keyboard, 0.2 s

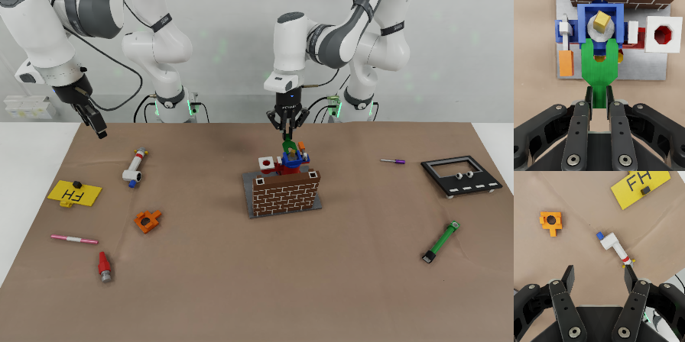R -423 580 577, -1 100 0, -72 -1 70, 66. L 102 708 678, 3 95 -31, -98 -2 -18, 18. Camera 876, 1 80 60, 100 -1 0

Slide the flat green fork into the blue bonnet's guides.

L> d2 r1 s9 x18
